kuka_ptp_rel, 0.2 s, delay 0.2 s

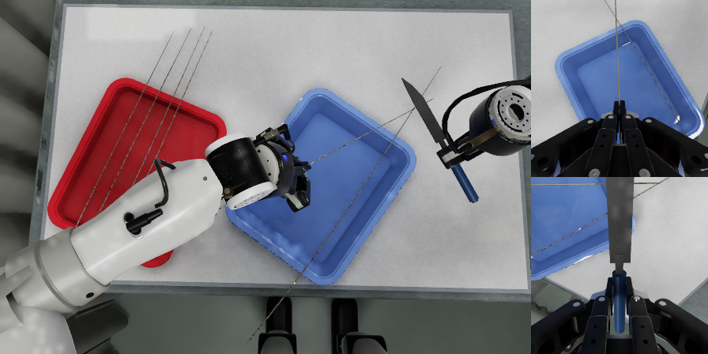R joints -80 -29 98 -78 -11 16 72, 423 -172 186, -12 7 -99, 48 -87 -12, 15. L joints -55 32 -72 -94 -27 -7 -59, 406 61 168, 18 -44 -88, -89 -45 4, 4. Camera 290 113 837, 15 1 -99, 2 -100 -1

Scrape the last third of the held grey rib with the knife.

R: PTP_REL {A1 0.27, A2 2.18, A3 -0.26, A4 -3.02, A5 -0.30, A6 5.37, A7 -0.89}
R: GRIP(0.0)
L: GRIP(1.8)
